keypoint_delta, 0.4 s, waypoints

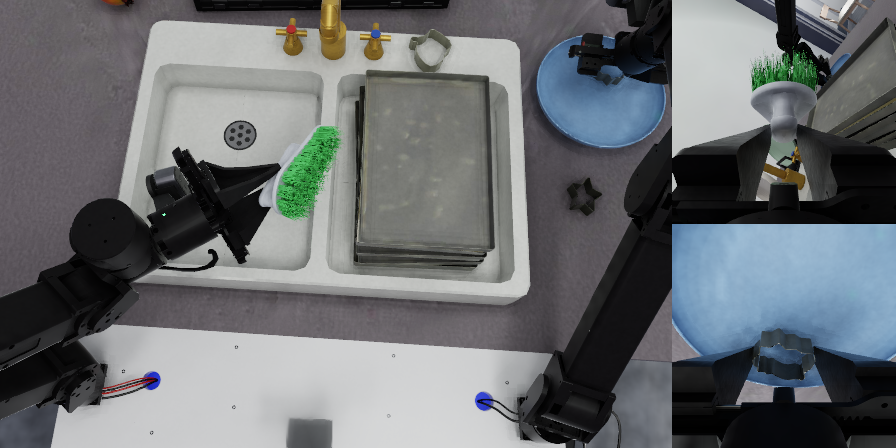R 439 786 519, 6 93 35, -99 1 14, 60. L -65 602 252, 87 -4 49, 25 89 -38, 23. Camera 816, 1 95 31, 100 -1 0

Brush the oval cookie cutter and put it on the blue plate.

R500503499457502503539501491 L500500500494479509506520492
